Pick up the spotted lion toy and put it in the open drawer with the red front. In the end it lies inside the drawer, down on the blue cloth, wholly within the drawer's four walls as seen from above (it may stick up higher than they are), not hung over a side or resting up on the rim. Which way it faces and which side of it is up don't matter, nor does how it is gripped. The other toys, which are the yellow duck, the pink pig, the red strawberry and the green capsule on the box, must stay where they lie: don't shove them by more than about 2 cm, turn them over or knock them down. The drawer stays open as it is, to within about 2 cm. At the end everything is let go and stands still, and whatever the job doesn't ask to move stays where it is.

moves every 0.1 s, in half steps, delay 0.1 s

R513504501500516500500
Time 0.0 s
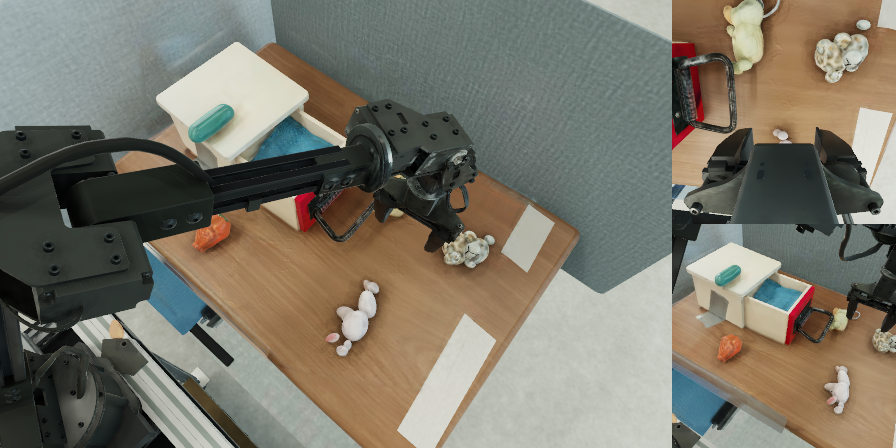C562 R519610307498600503418496558056

R528506498500534498500
R538510498500540498500
R536516496500540500500
R536516494500542500500
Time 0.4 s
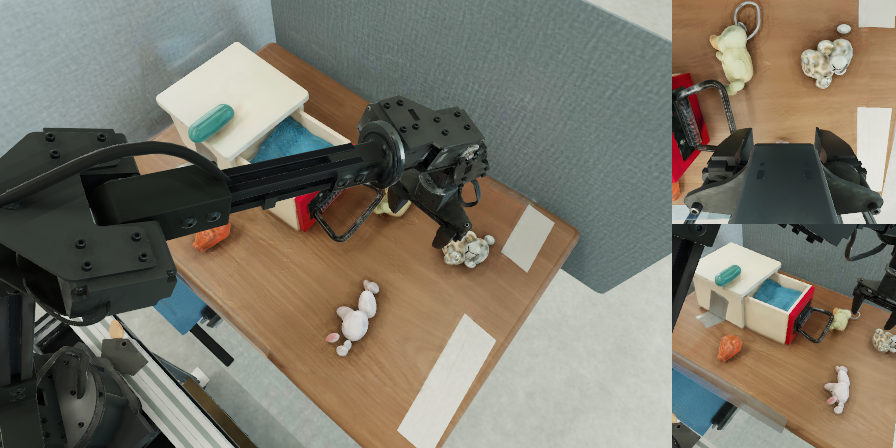C562 R524611310500600506434496575056

R537516492498542500500
R539518490498542500500
R539518490498542500500
R537518490498540500500
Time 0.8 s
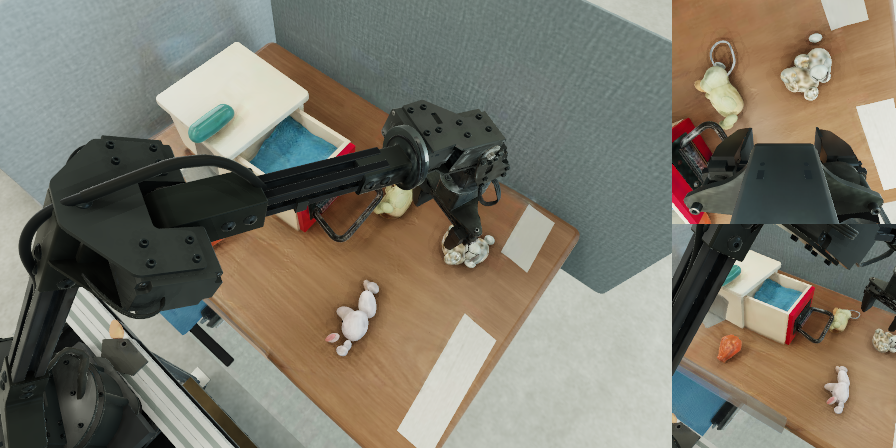C562 R530613311501600506458495591056

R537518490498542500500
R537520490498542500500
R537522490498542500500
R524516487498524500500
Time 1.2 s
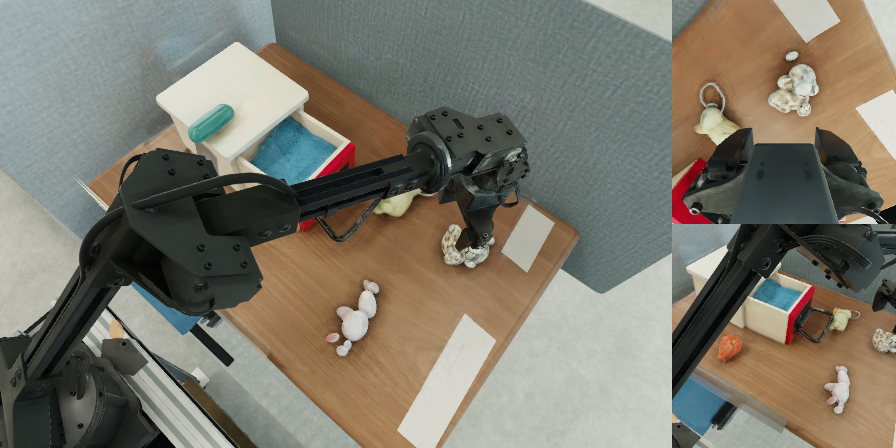C562 R536616312503600505484495599056

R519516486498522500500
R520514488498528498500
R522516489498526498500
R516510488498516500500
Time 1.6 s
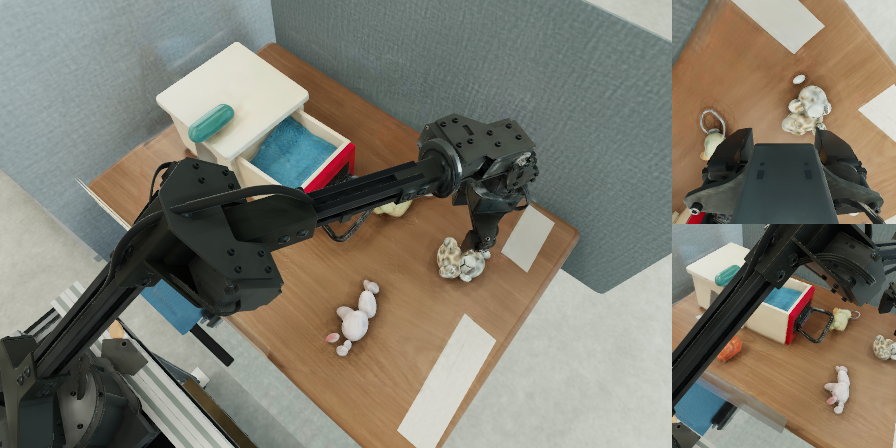C562 R539618312504600504499496600056

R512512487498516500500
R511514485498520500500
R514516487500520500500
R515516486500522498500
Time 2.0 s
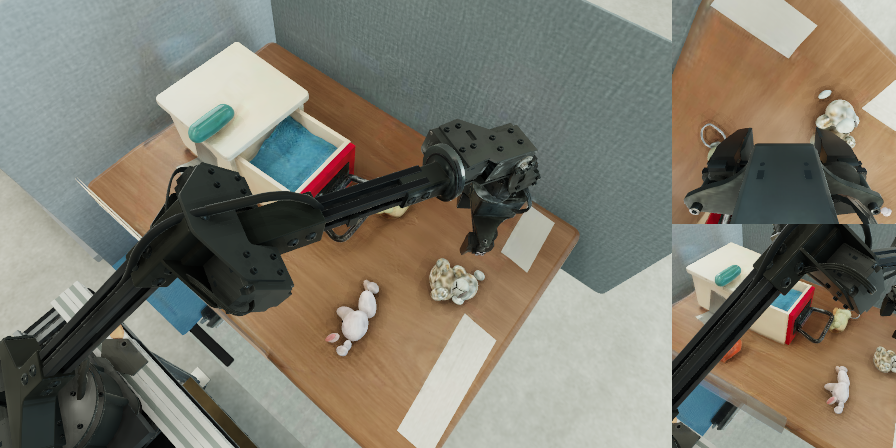C562 R539621312503600504509496600056

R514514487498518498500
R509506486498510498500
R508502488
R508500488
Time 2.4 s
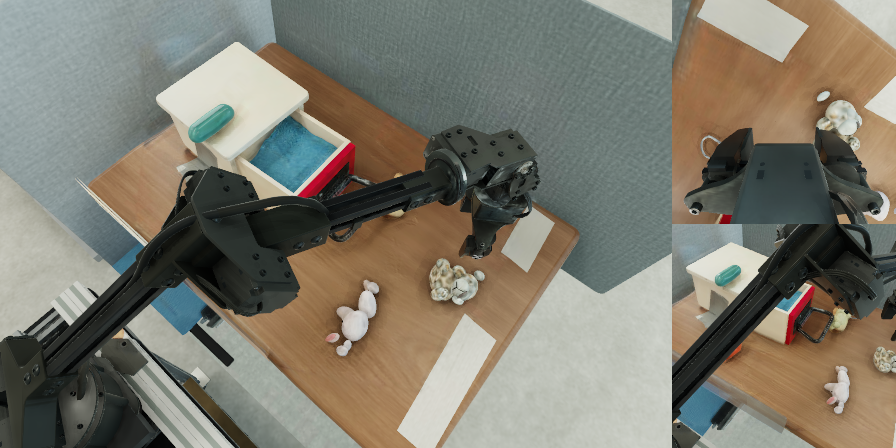C562 R540622311503600503515497599056

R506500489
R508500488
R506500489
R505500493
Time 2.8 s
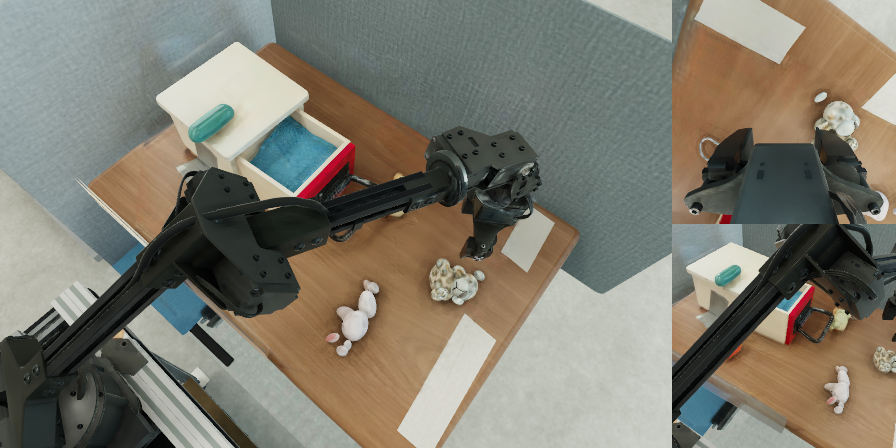C562 R541622310504600502516497599056

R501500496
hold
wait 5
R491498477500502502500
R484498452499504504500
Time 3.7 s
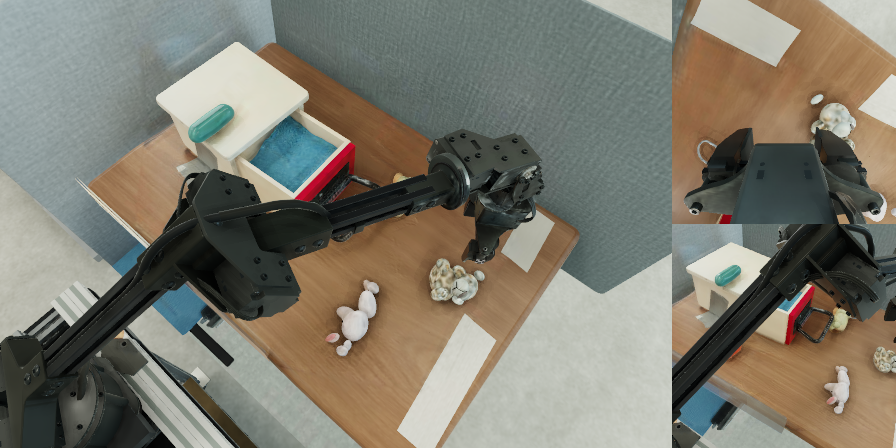C562 R540623309503600502517498599056

R479496439499504504500
R483494438501504504500
R487514458
R493534477500502502500
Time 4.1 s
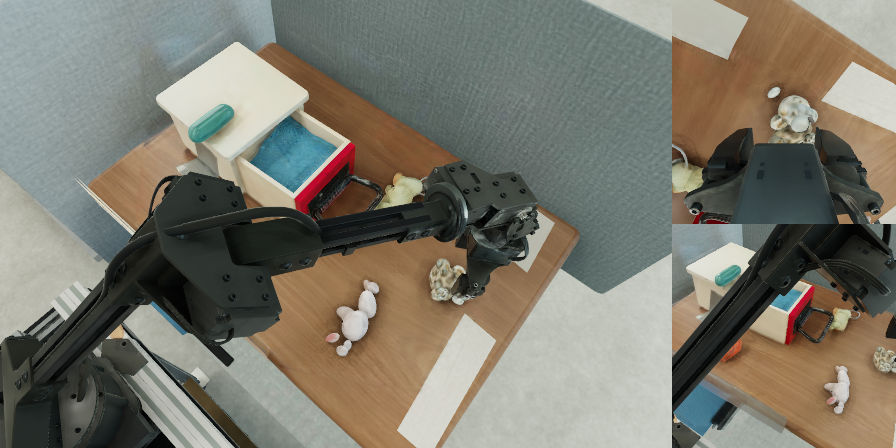C562 R537625298500600500522500598056

R496538493
R498538500
R495538503
R494534501
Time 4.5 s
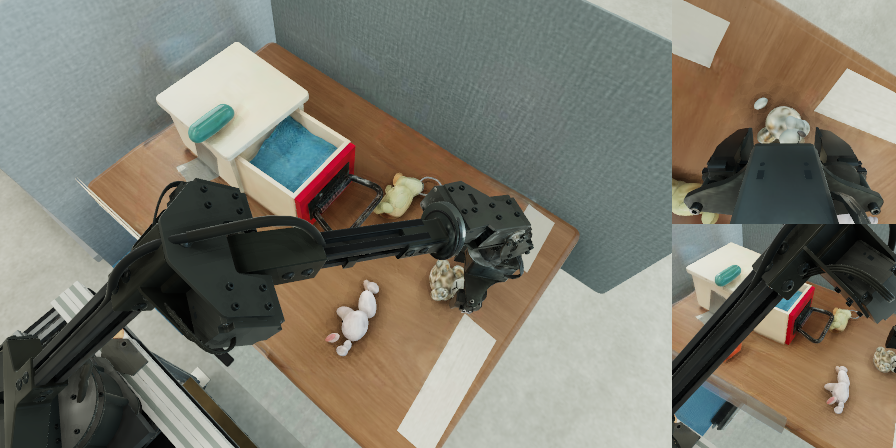C562 R537631297500600501522499598056

R496520501500498500460
R498510500500498500460
R497506503500498502460
R497504503500498502461
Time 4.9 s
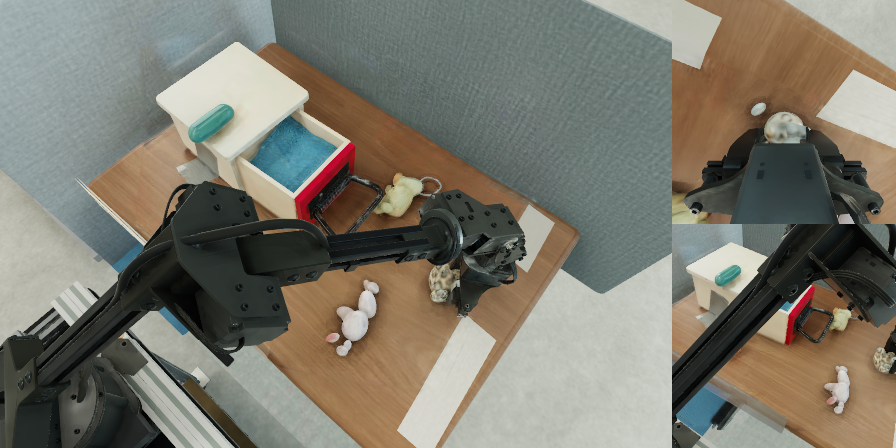C562 R537633297500600501522499598039

R497506503500498502461
R498504502502498500461
R498476502
R497452503
R484428512
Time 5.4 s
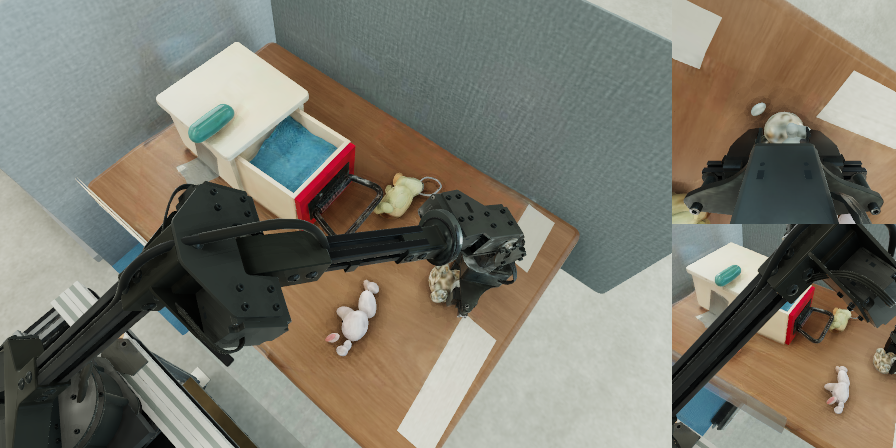C562 R537632297500600500522500598039

R476406522
R466410534
R456424544
R468456533
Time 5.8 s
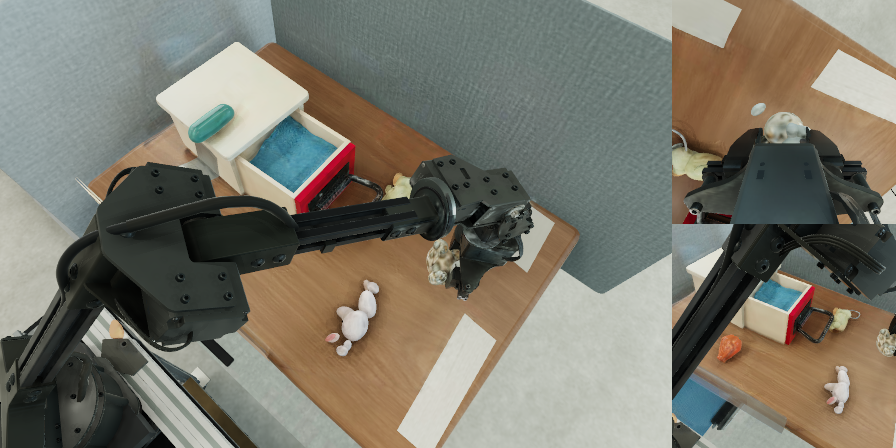C562 R531617300501600501521499598039

R486478519
R495490507
R497494503
R497492503
R497492503
R497494503
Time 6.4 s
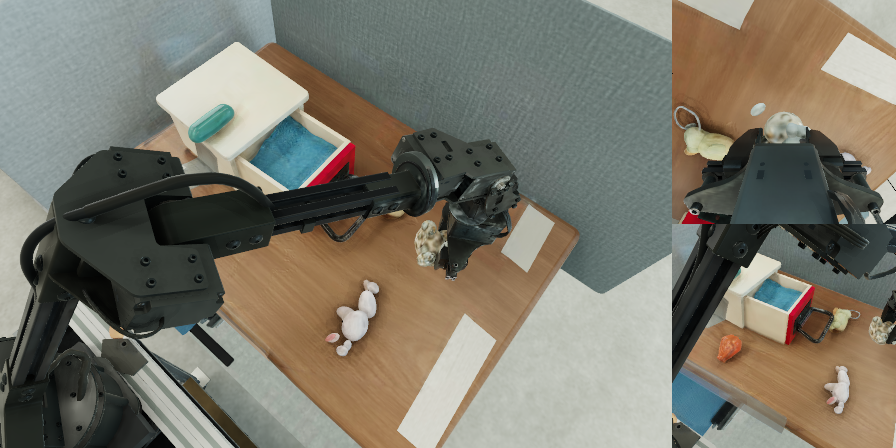C562 R530615302501600501520499598039

R499496504
R498500502
hold
hold
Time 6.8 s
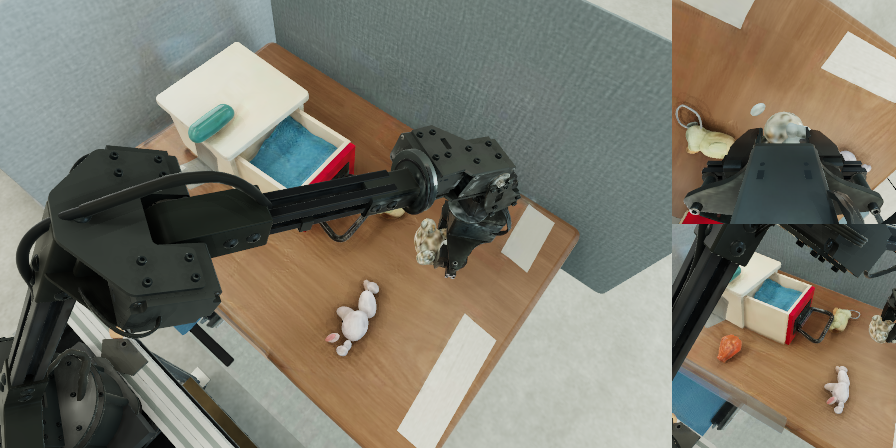C562 R529614302501600501521499598039

hold
R475476518
R455452536
R443450551
R442462553502498498490
R441474551
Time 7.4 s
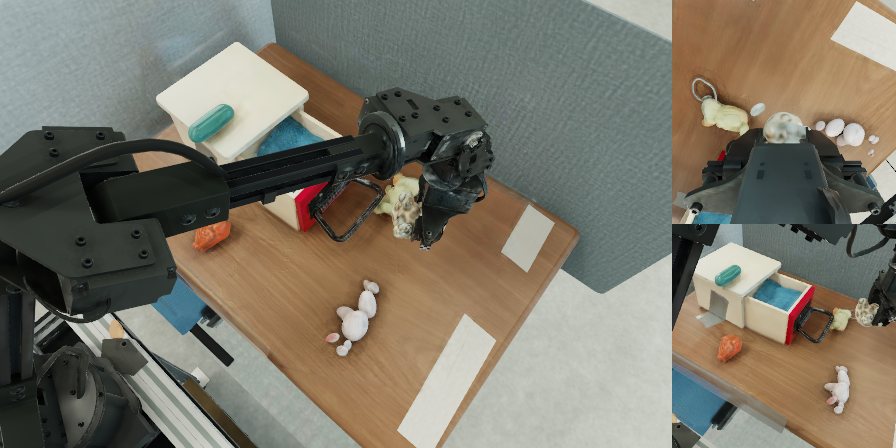C562 R519607311500600501522499597039

R464484532
R462490535
R451498539
R441496549
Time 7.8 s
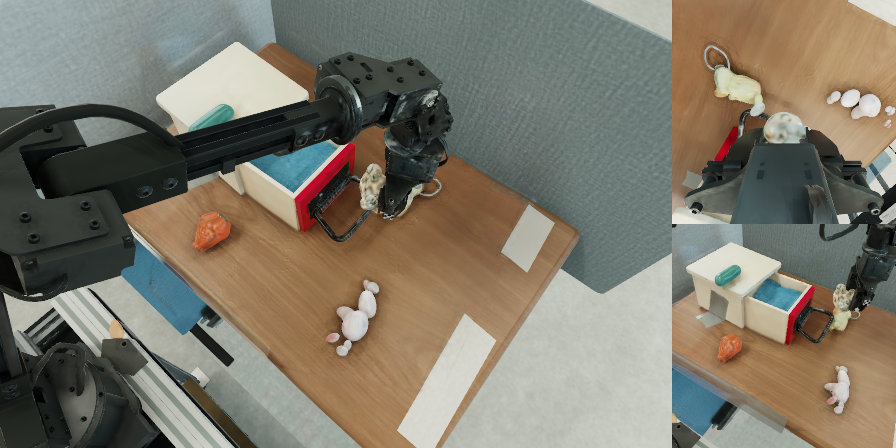C562 R511606316499600501523500597039

R459498537
R461498537
R454498543
R445498549500496498490
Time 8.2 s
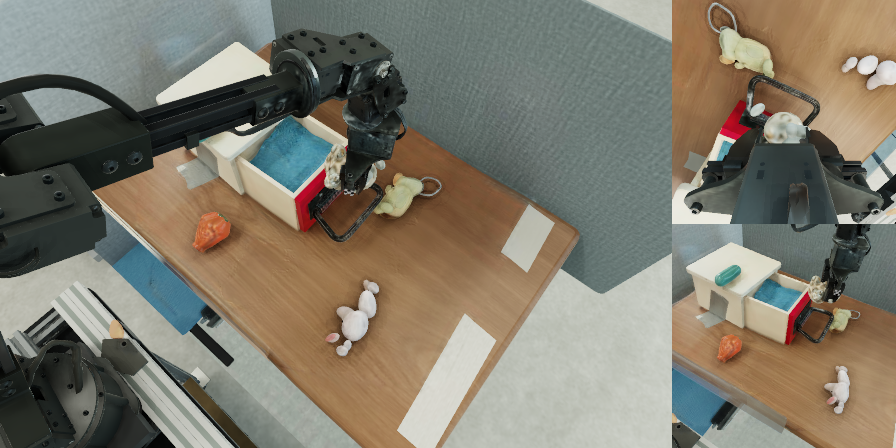C562 R501605323497600500523501597039

R442498553
R440502552
R452504541
R462520535
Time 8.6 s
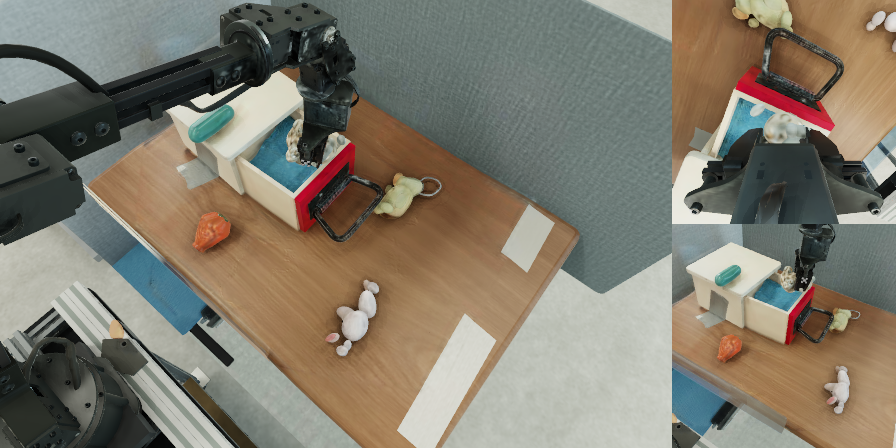C562 R490606332497600499522501598039

R473532526
R478532519
R488532513
R495538505
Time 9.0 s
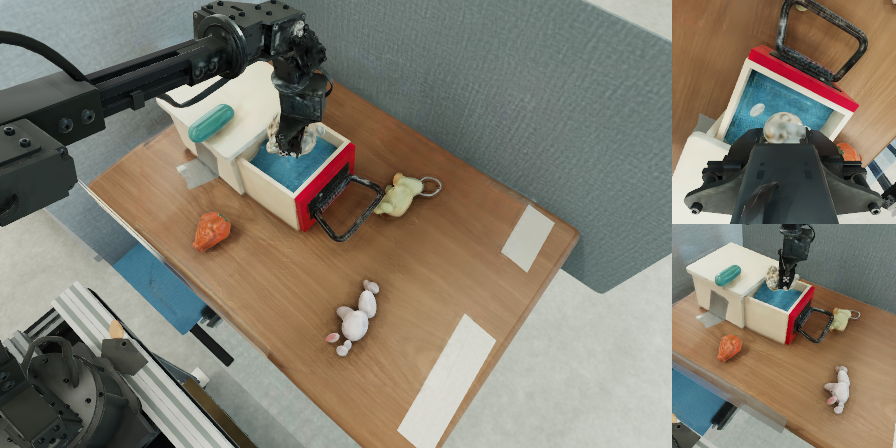C562 R486609337499600501521499598038

R500536502
R500530500
R502522500
R502522500
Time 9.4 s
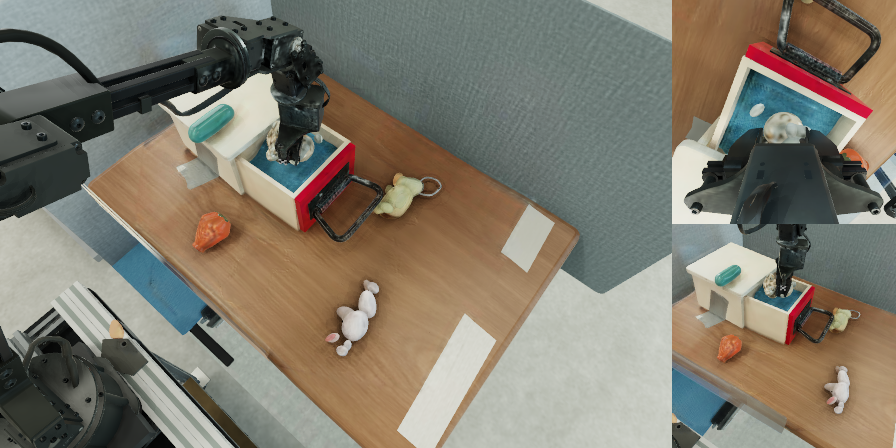C562 R485614337499600501521500598038

R502522502
R502526500
R502524500
R502520500
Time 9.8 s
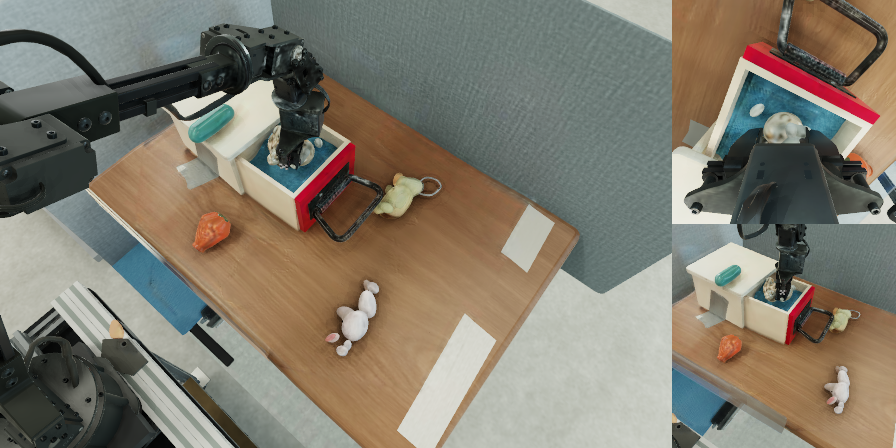C562 R485616337499600501521499598038

R502514500
R502510500
R504510501
R504510501
R502508502
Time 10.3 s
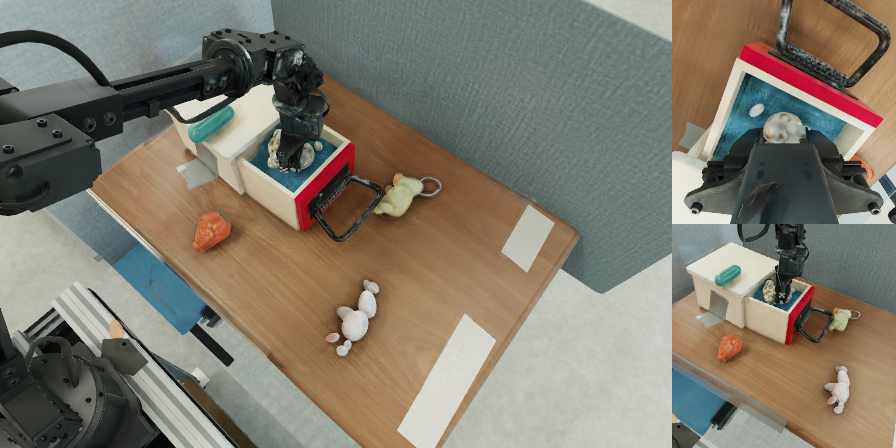C562 R485618337499600501521500598038

R502506500
R502504500
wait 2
R500502500500500500514
R500502500500502502512
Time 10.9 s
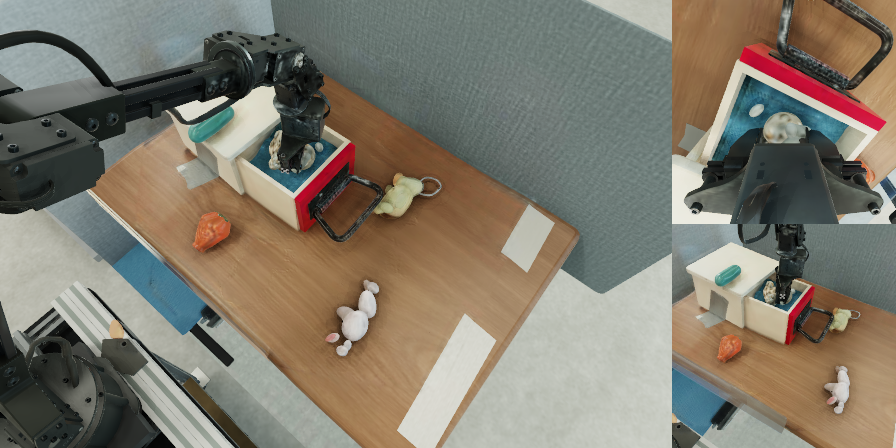C562 R486618337499600501521500598039

R500500500500500500510
hold
R502496500
hold
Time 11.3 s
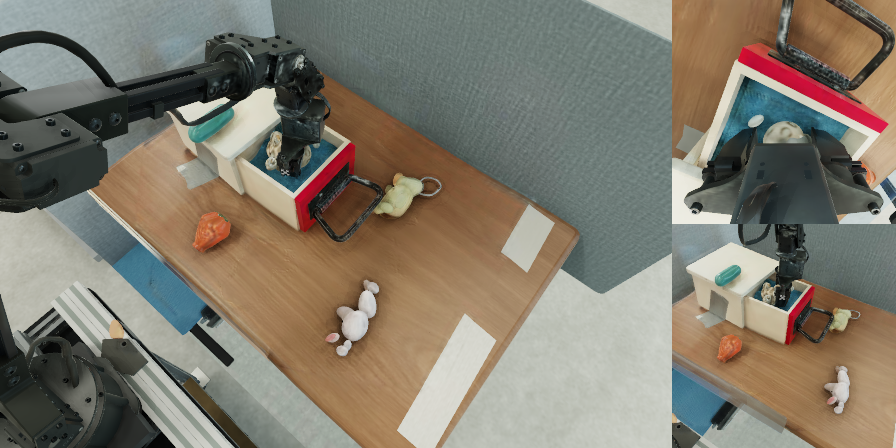C562 R486619337499600500521500598049

R500478502
R500460502
R502440502500502500507
R502418502502500500507
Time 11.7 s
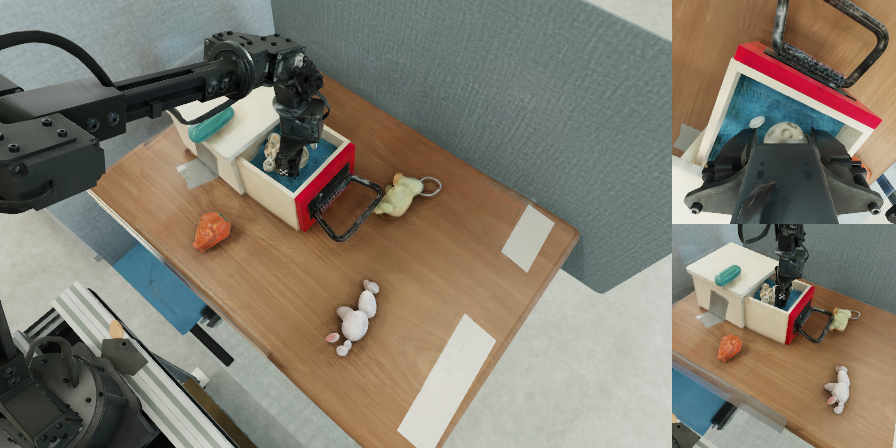C562 R485615336497600498521503598051

R503414503
R503420503
R503448503
R500476502
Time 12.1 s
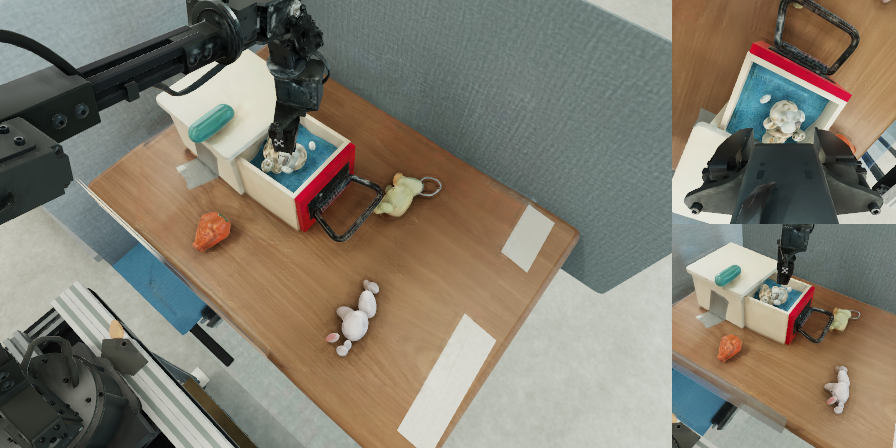C562 R485602337499600499522501598055

R500490500
R500492500
R500492498
R502492500
R500492500
R500494500
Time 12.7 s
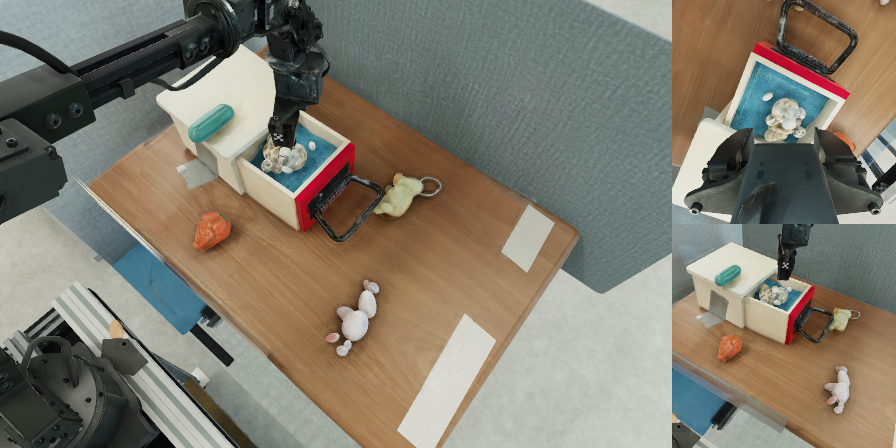C562 R485602336499600499522501598055

hold
hold
hold
hold
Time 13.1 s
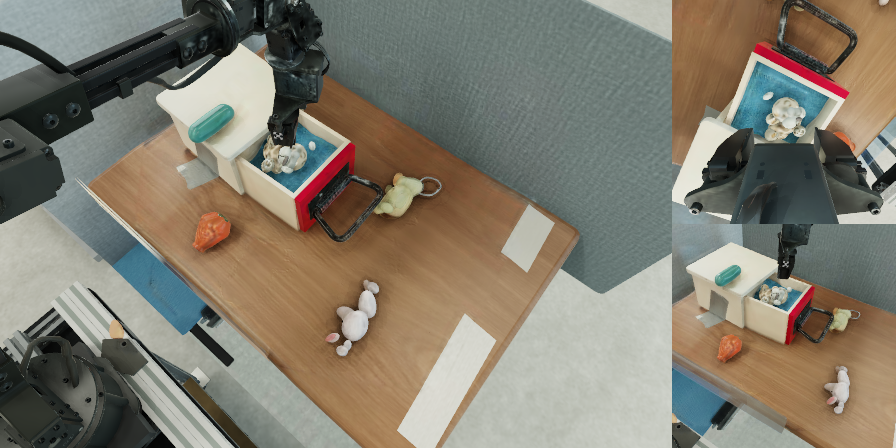C562 R485601336499600500522501598055

hold
hold
hold
hold
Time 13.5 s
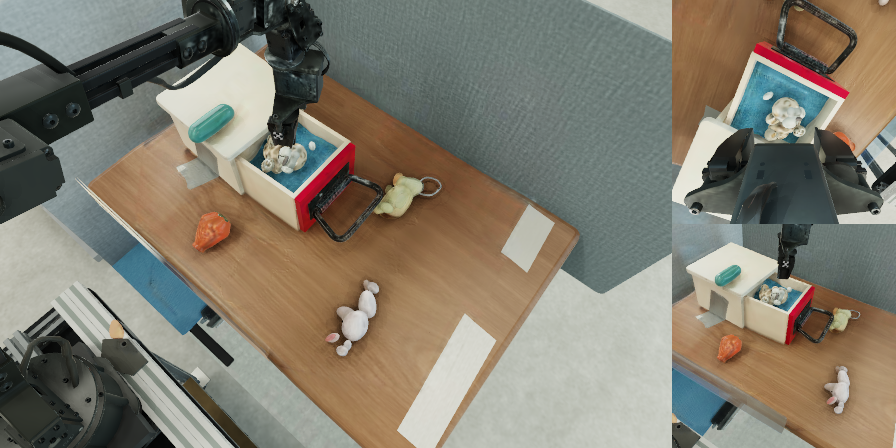C562 R485601336499600499522501598055

hold
hold
hold
hold
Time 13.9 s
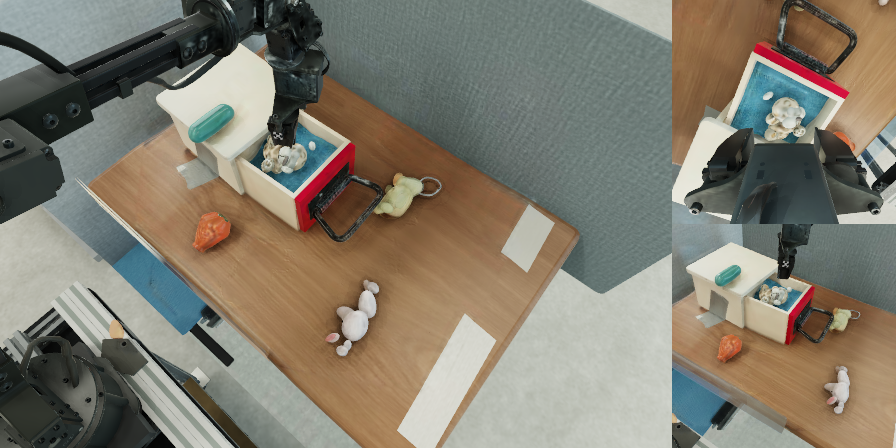C562 R485601336499600499522501598055

hold
hold
